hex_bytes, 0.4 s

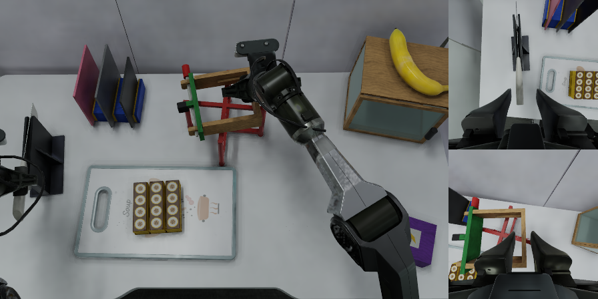R 54 785 500, -9 84 54, 99 1 16, 27. L -429 805 289, -5 97 24, 100 4 7, 47. Camera 999, -1 91 41, 100 2 0

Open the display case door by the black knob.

800800800800800800B777FF79983881281278C8A0
